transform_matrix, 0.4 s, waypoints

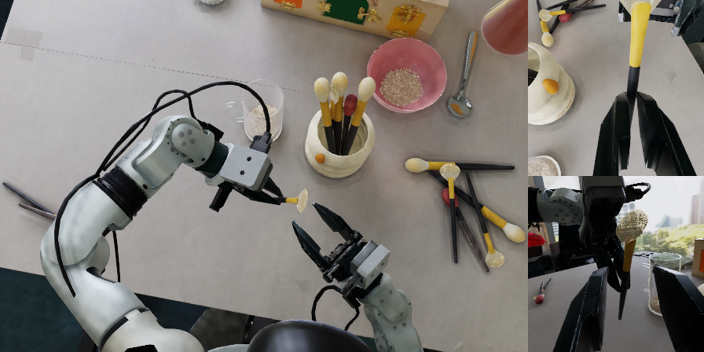R 237 27 158, 51 82 25, 86 -50 -11, 34. L 261 82 130, -14 -82 -56, -98 19 -3, 7. Camera 91 54 908, 24 6 -97, 25 -97 0
right matrix: -0.040 0.861 0.507 0.237 -0.273 -0.498 0.823 0.027 0.961 -0.106 0.254 0.158; gripper: 0.034
left matrix: -0.127 -0.982 -0.138 0.261 -0.546 0.185 -0.817 0.082 0.828 -0.028 -0.560 0.130; gripper: 0.007

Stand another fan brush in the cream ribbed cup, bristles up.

right matrix: -0.031 0.864 0.503 0.252 -0.272 -0.492 0.827 0.057 0.962 -0.111 0.250 0.170
left gripper: 0.000
